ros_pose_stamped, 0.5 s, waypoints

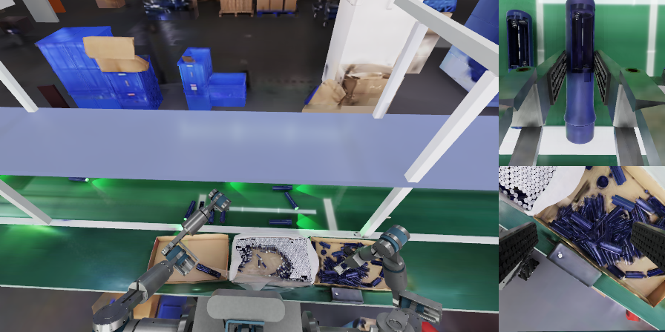R 334 -410 217, 20 6 -98, 59 -80 7, 92. L 698 198 48, 33 -1 -94, -1 -100 1, 27. Camera -58 -16 1302, 67 4 -74, 4 -100 -1
right_pose: {position: {x: 0.3343, y: -0.4097, z: 0.2174}, orientation: {x: 0.943, y: 0.315, z: 0.107, w: 0.003}}
right_gripper: {position: 0.0920}
left_pose: {position: {x: 0.6981, y: 0.1977, z: 0.0478}, orientation: {x: 0.986, y: -0.002, z: 0.167, w: 0.004}}
left_gripper: {position: 0.0273}

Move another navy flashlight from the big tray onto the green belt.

right_gripper: {position: 0.0927}
left_pose: {position: {x: 0.6999, y: 0.1985, z: 0.0333}, orientation: {x: 0.986, y: -0.002, z: 0.167, w: 0.004}}
left_gripper: {position: 0.0422}
